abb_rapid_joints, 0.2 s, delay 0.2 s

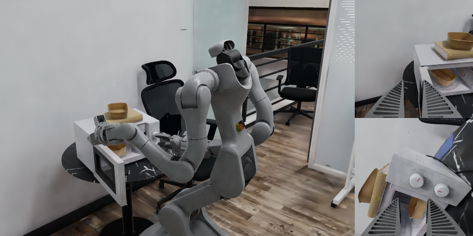R joints -109 4 -6 -105 64 13 15, 333 -204 171, 99 -5 -9, -10 -37 -92, 59. L joints 80 5 -16 -134 16 53 -55, 431 207 311, 81 -42 -41, -47 -88 -1, 38. Base. Camera -710 1262 963, 49 -80 -34, -85 -53 0
T_ROB_R: MoveAbsJ [-109.3,4.4,-5.5,-104.6,63.9,13.2,15.3], vmax, fine, tool0;
T_ROB_R: g_MoveTo 59.0;
T_ROB_L: MoveAbsJ [79.6,5.0,-16.3,-134.4,15.5,52.7,-55.3], vmax, fine, tool0;
T_ROB_L: g_MoveTo 38.4;
Set_base [0.0,0.0,0.0];

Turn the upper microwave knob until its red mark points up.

T_ROB_R: MoveAbsJ [-108.2,3.8,-2.7,-104.8,73.4,9.5,17.1], vmax, fine, tool0;
T_ROB_R: g_MoveTo 60.0;
T_ROB_L: MoveAbsJ [83.2,3.2,-18.7,-129.1,13.7,43.6,-54.6], vmax, fine, tool0;
T_ROB_L: g_MoveTo 39.7;
Set_base [-0.1,0.0,0.0];
